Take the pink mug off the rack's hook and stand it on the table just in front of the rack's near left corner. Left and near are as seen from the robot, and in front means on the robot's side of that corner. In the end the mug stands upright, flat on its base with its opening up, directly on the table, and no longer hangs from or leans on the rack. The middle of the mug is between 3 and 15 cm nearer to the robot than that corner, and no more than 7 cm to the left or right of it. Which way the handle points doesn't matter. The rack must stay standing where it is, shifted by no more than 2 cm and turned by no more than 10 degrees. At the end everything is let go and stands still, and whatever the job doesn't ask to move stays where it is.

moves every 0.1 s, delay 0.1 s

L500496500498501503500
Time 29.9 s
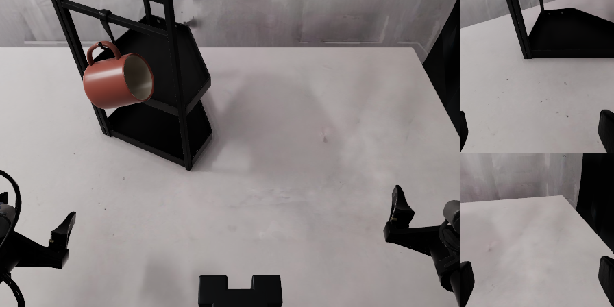C552 R574618322512522597599498488100 L425623320509539592596522482100

L500492500495501506500
L501483502491504510500
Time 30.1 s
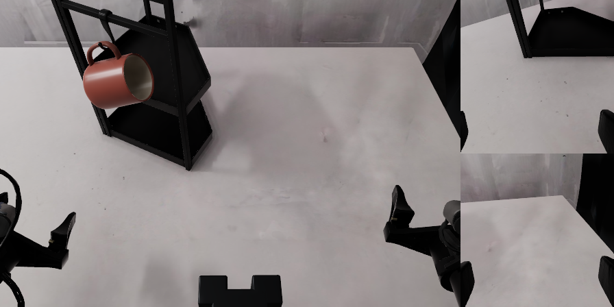C552 R574618322512522597599498488100 L425623320509541591595524480100

L503476504489506513500
L505474508487509513500
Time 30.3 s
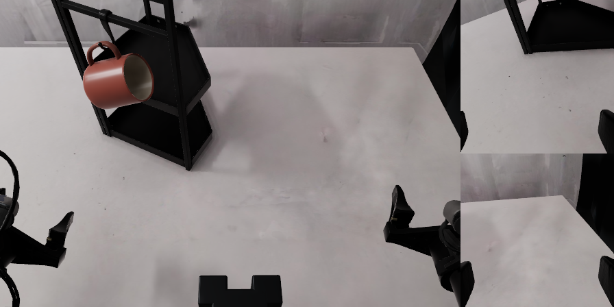C552 R574618322512522597599498488100 L425619321508547588593529476100

L507474511487511514500
L509476515487513513500
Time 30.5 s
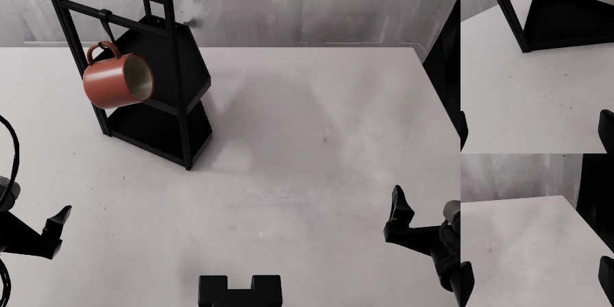C552 R574618322512522597599498488100 L426616322508553585590532471100

L509476517488515512500
L510477521489518510500
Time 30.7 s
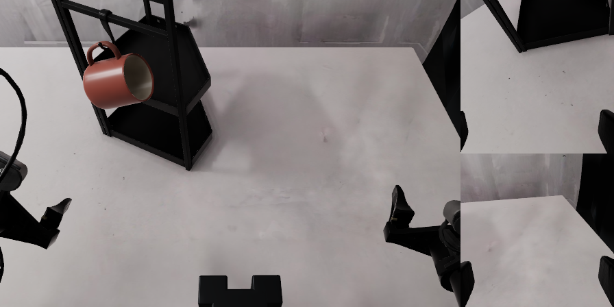C552 R574618322512522597599498488100 L428612324509560580585537462100

L513477524490520507500
L515479528491522505500
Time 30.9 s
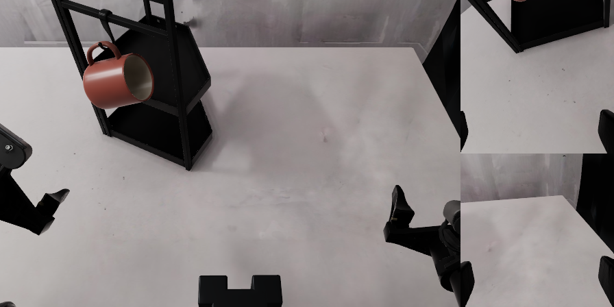C552 R574618322512522597599498488100 L429607329514567573577539449100

L514480529492522504500
L511482532494522503500
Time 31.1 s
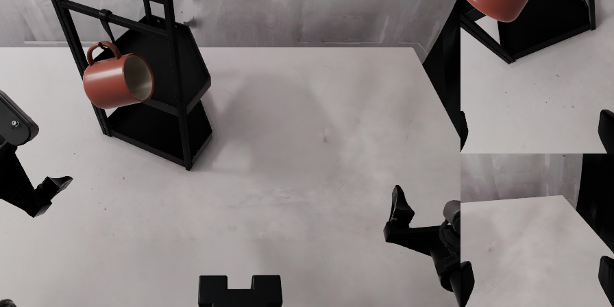C552 R574618322512522597599498488100 L432604334521571567568539438100

L511483533496522501500
L510485535498523500500
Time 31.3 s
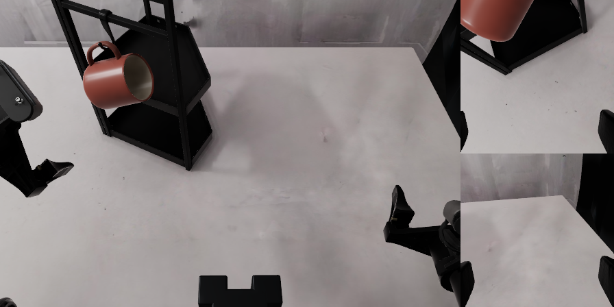C552 R574618322512522597599498488100 L433602338526573563562538431100

L509486535499523499500
L507488536501523498500
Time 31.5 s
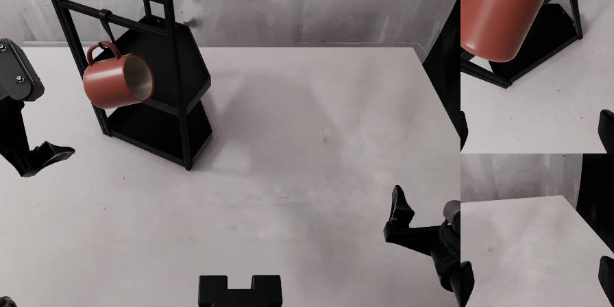C552 R574618322512522597599498488100 L434599346535575557550537421100

L506490533502521497500
L505492524502516497500
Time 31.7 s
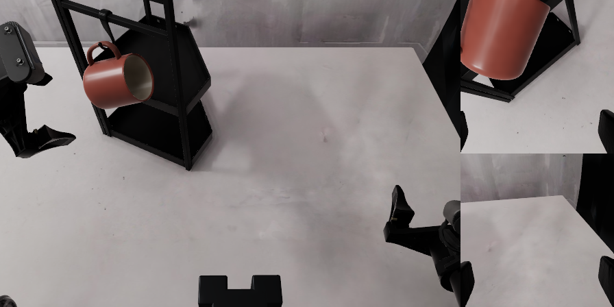C552 R574618322512522597599498488100 L435598352542574552540536416100

L504493520503513496500
L503495517503511496500
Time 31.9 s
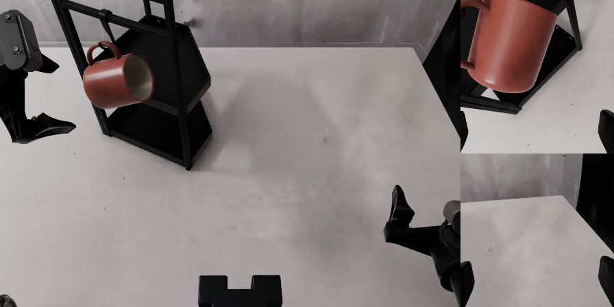C552 R574618322512522597599498488100 L435597355546573551535538414100

L503495516503510496500
L503496514502509497500
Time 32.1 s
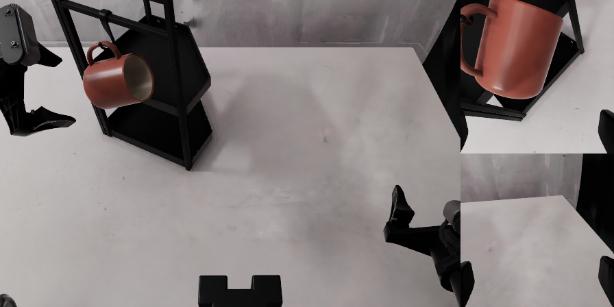C552 R574618322512522597599498488100 L435597357549572549531538413100

L503496512502508497500
L502497508501505497500
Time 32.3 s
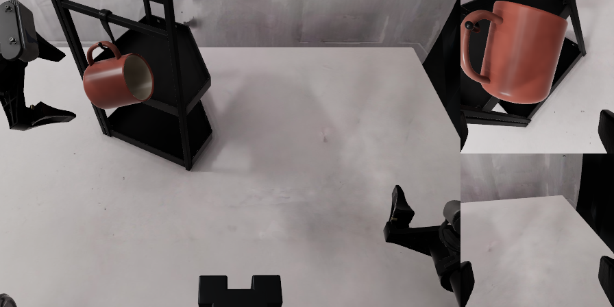C552 R574618322512522597599498488100 L435596360553571547526539412100

L502497507501504497500
L502496507502504497500
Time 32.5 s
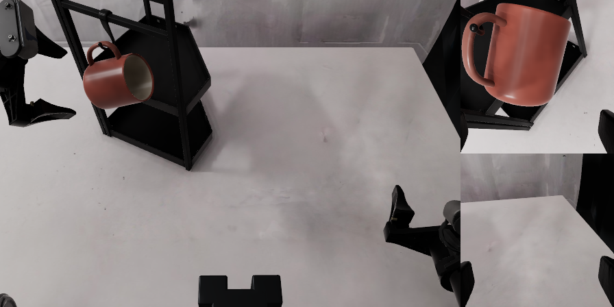C552 R574618322512522597599498488100 L435596361554570547524540412100

L501496509502505497500
L501496509502506497500
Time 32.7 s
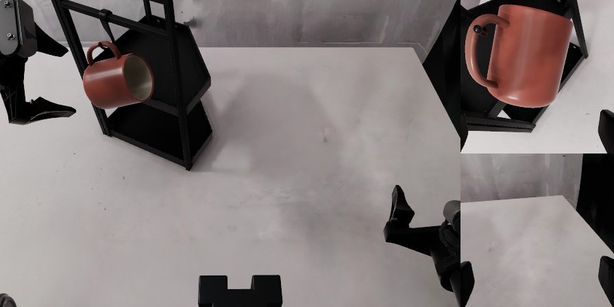C552 R574618322512522597599498488100 L435596362556569546523541412100

L501497507501504497500
L502498503501502497500
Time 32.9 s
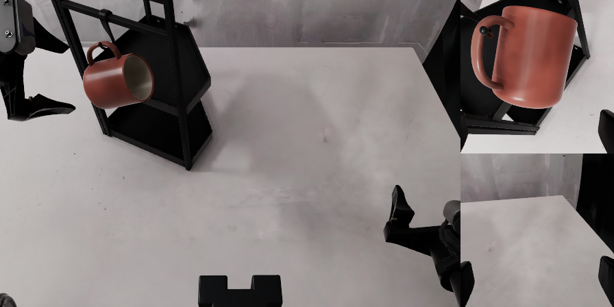C552 R574618322512522597599498488100 L435596363557568545520542411100

L502498501
L502498501
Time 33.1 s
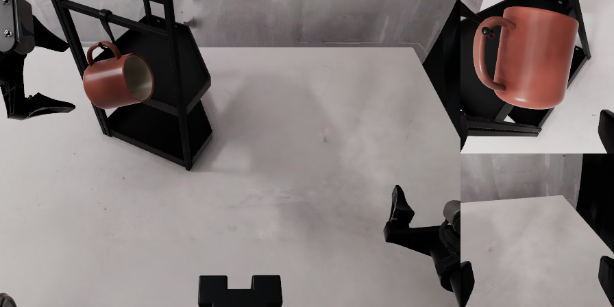C552 R574618322512522597599498488100 L435596364558568546520542412100

L502499501
L502499500
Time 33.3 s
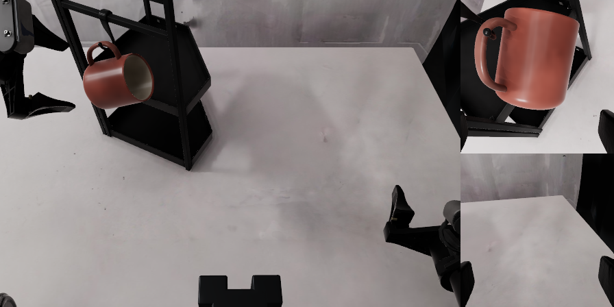C552 R574618322512522597599498488100 L435595364558568546520542412100

hold
hold
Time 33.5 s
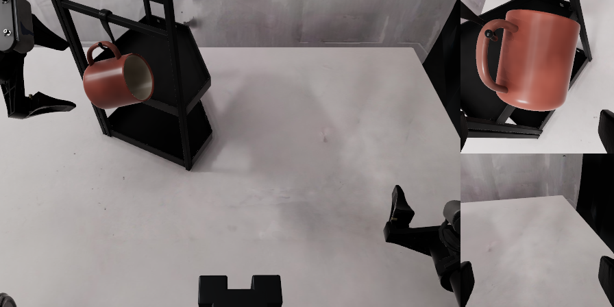C552 R574618322512522597599498488100 L435595364558567546521542412100

hold
hold
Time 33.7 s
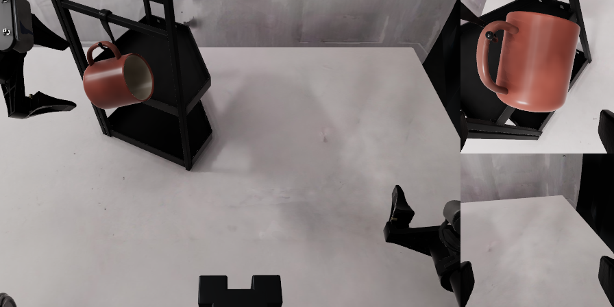C552 R574618322512522597599498488100 L435595364559567546521542412100

hold
L506508506499501500500
L511515511499502500500
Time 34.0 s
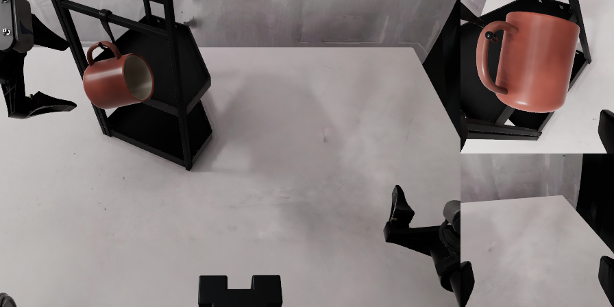C552 R574618322512522597599498488100 L435596364559567545521541411100

L517521516500503500500
L520523517500503500500
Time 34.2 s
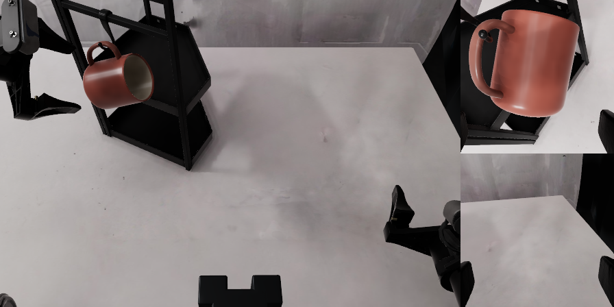C552 R574618322512522597599498488100 L437598365560567543520539410100

L516517513
L513515512
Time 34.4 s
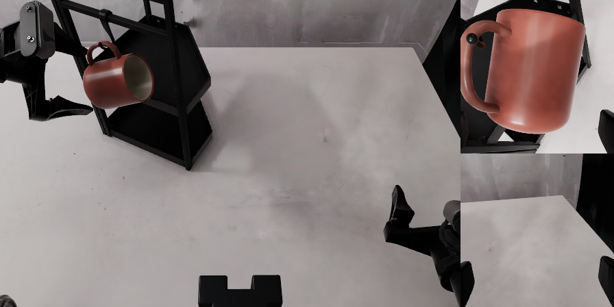C552 R574618322512522597599498488100 L441603368562567541518539410100

L512513511
L510511509
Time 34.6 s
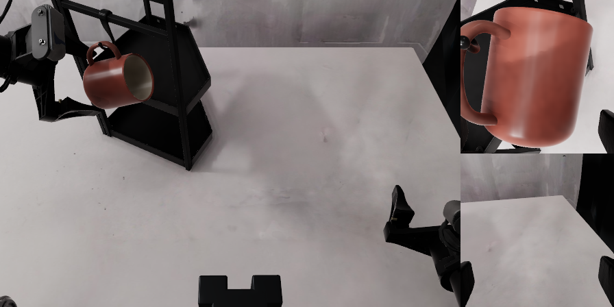C552 R574618322512522597599498488100 L443604370562567541518539410100

L509510508
L508509507
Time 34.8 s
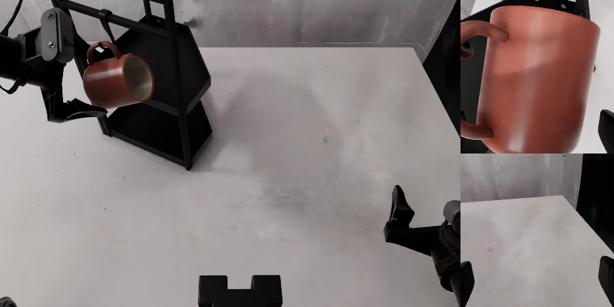C552 R574618322512522597599498488100 L444606371562567541518539410100

L507508506
L505507505
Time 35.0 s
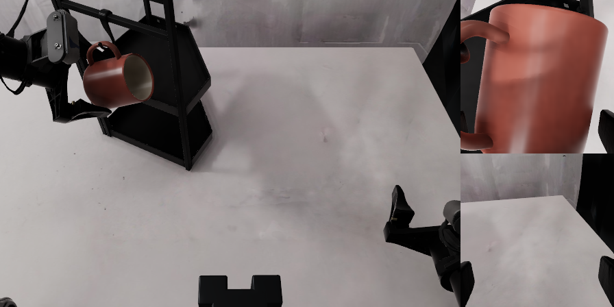C552 R574618322512522597599498488100 L445607372562567541518539410100

L503504504
L502503502
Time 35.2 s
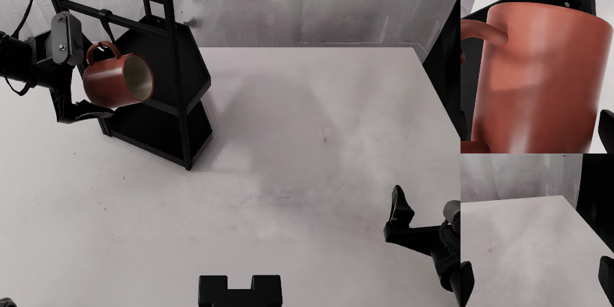C552 R574618322512522597599498488100 L446608373562567542518539410100

L501501501501499501460
L500499501501499501460
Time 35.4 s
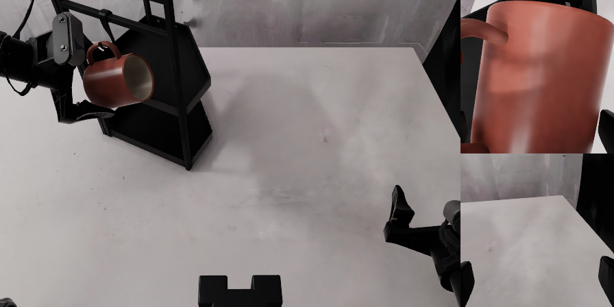C552 R574618322512522597599498488100 L446608373562567542518539410086

L500498501501499501470
L501497501501500501471
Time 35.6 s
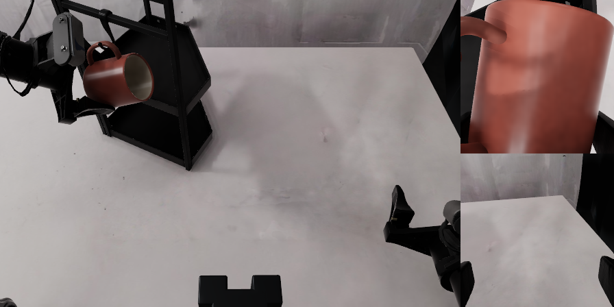C552 R574618322512522597599498488100 L446608373561567542518539410085

L501494500501500501471
L502491500
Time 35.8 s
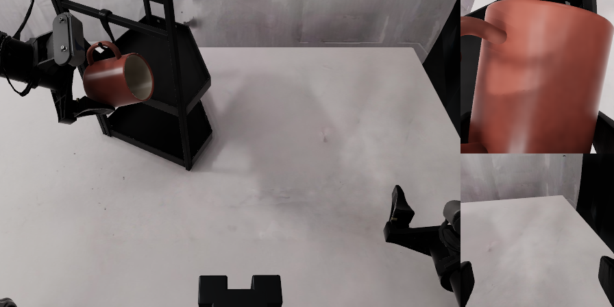C552 R574618322512522597599498488100 L446608373561567542518539410085

L502492500
L502492500
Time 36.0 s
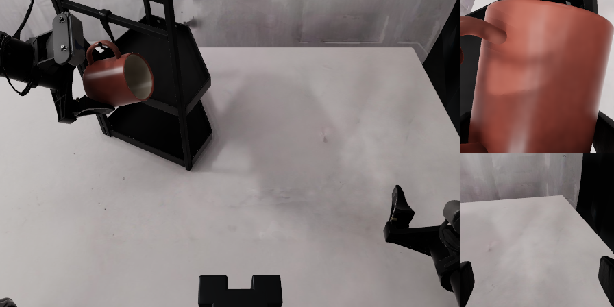C552 R574618322512522597599499488100 L446608373561567542519539410085

L502493499
L502494499
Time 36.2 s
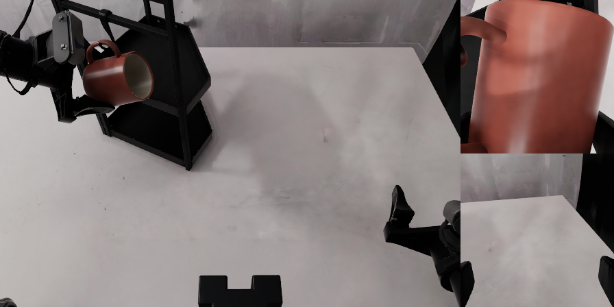C552 R574618322512522597599499488100 L446608373561567542519539410085

L502494499
L502494499
L501494500
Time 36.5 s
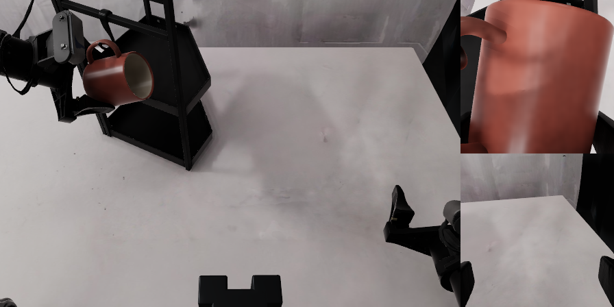C552 R574618322512522597599499488100 L446607373561567542518539410085

L501496500
hold
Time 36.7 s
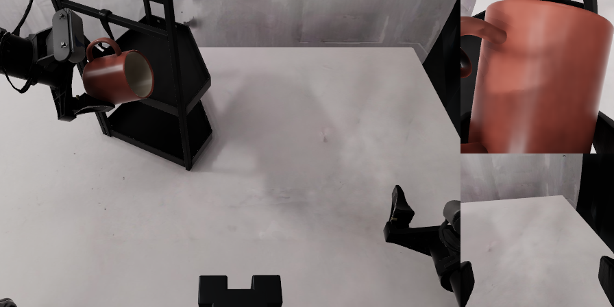C552 R574618322512522597599499488100 L446606373561567542518540410085

hold
hold
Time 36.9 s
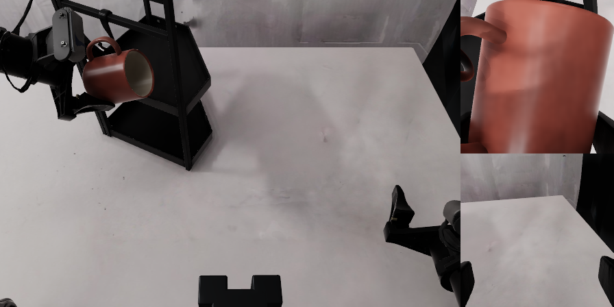C552 R574618322512522597599499488100 L446606373561567542518540410085

hold
L501493500
L502487500
L502487499
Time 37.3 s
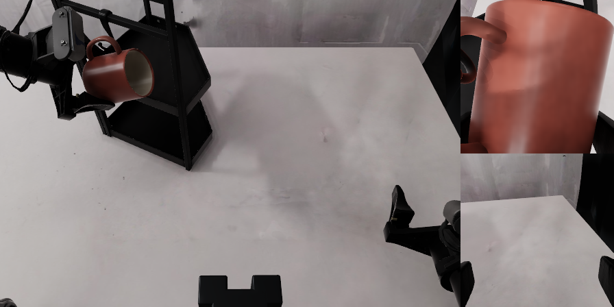C552 R574618322512522597599499488100 L446605373561567542518540410085

L502490498
L500493498
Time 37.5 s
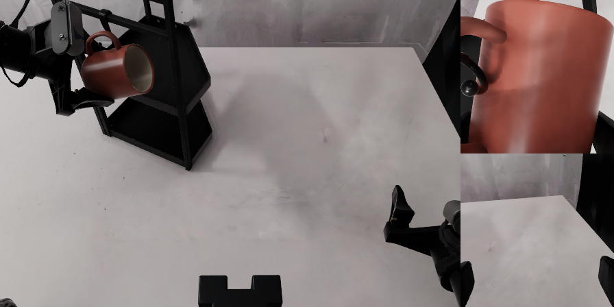C552 R574618322512522597599499488100 L447603372561568541518539410085

L499494498
L498494496
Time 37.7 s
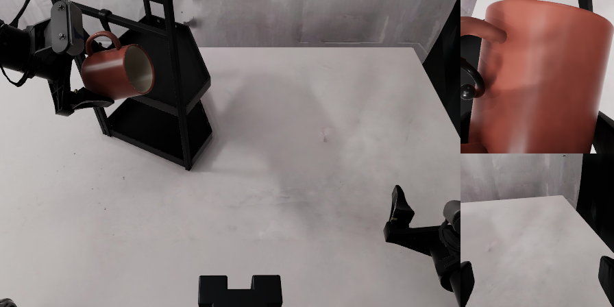C552 R574618322512522597599499488100 L447603372561568541517539409085

L498495495
L497496495
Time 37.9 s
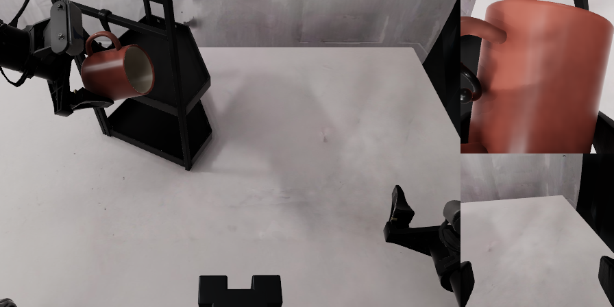C552 R574618322512522597599499488100 L447602371561568540516539409085

L496497495
L494499495
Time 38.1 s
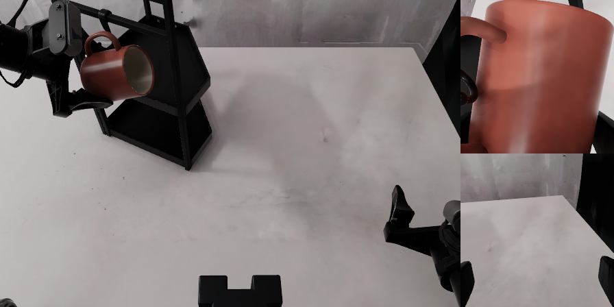C552 R574618322512522597599499488100 L447602370561568541516539410085

L494500494
L495501496
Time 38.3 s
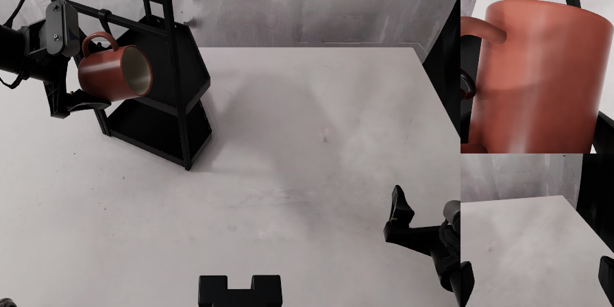C552 R574618322512522597599499488100 L447602369561568541517540410085

L498501498
L499502499
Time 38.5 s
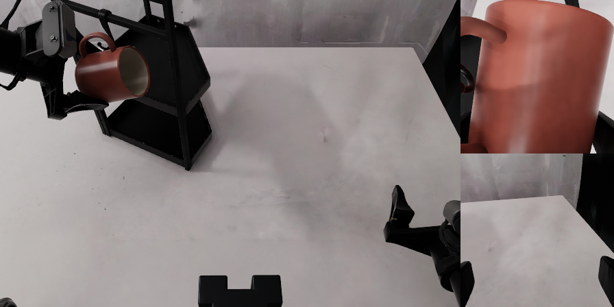C552 R574618322512522597599499488100 L446601368560568542517540410085

L499502499
hold
hold
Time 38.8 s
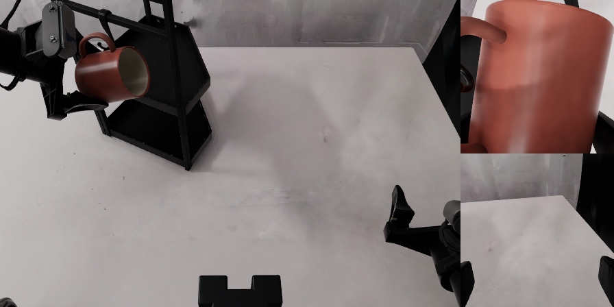C552 R574618322512522597599499488100 L446601368561568542517540410085

hold
hold
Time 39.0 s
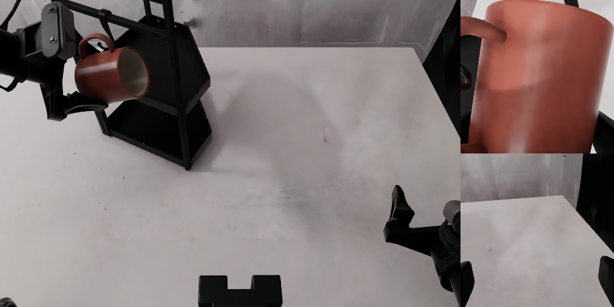C552 R574618322512522597599499488100 L446602368561567542518540410085

hold
hold
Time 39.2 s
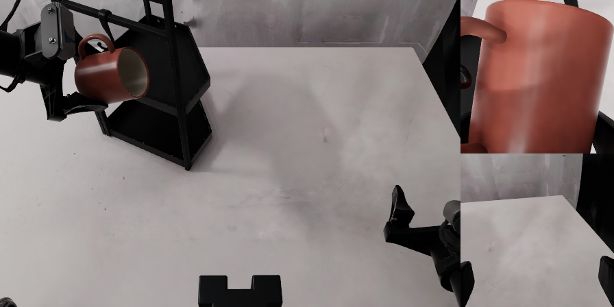C552 R574618322512522597599499488100 L446602368561567542517540410085

hold
R495497501499497501500 L498499496
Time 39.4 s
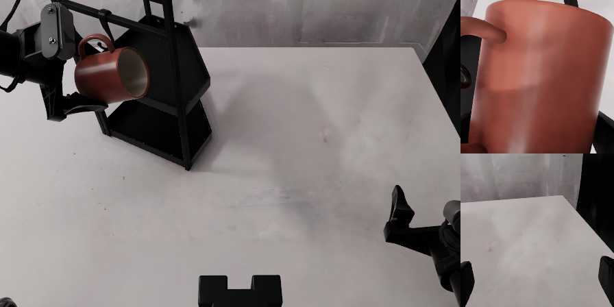C552 R574618322512522597599499488100 L446602368561567542517540410085

R490494503497495503500 L496498492
R479486507494490506500 L496497486499499499490
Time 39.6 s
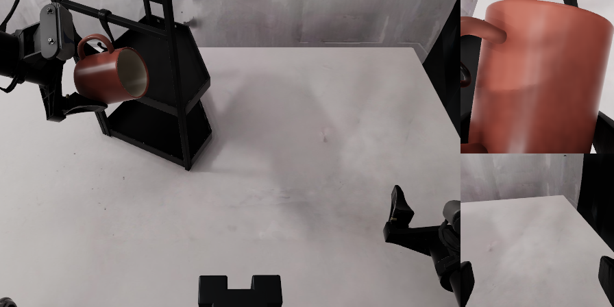C552 R573618322510523597599499490100 L445601367561567542518540410085

R470480511492486508500 L497496482499499498490
R476483509494489507500 L499498487
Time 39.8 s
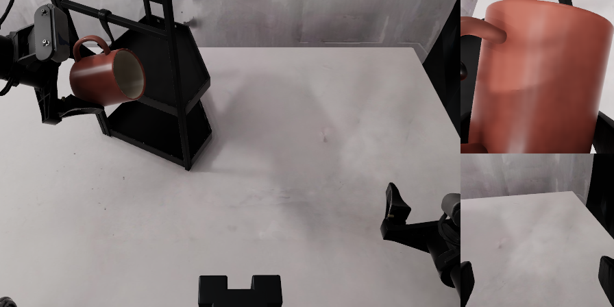C552 R570616323505526596600502495100 L444601365561567542519540410085

R475483510494489506500 L503498487498498495490
R471483511493487506500 L507499485496496492490
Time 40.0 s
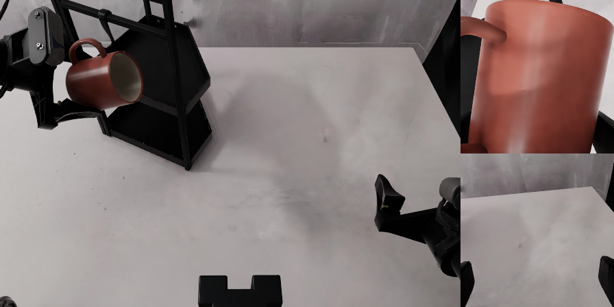C552 R565612325495531595600507503100 L444600362562566543520539410085

R472483511493488505500 L508499486496496492490
R469482511493488506500 L509499487496495492490
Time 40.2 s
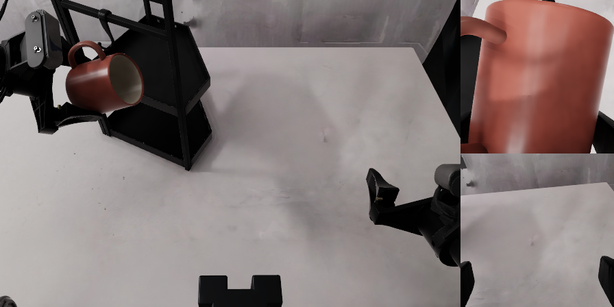C552 R560609327487534593599510510100 L446600360564564543524536410085

R466483512493488506500 L509500487496495491490
R464482512493488507500 L508500487495495491490
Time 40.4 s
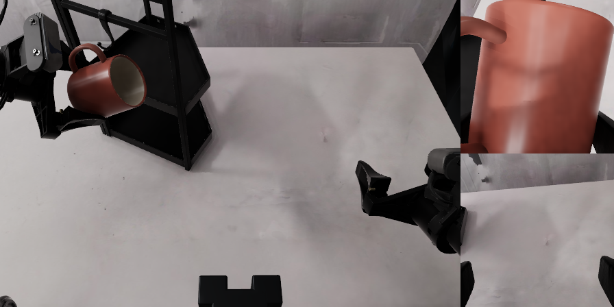C552 R557607328482537591598512515100 L447600358565563543526534410085

R463482512493489507500 L508500489495495491490
R461482512493489506500 L508500489496495491490
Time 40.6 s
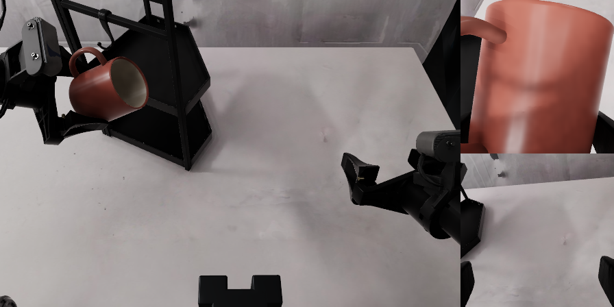C552 R549604330472540587596517523100 L448600355567560544531530410085

R459483512493489506500 L508501489496495490490
R472488509495493504500 L506500492497496493490
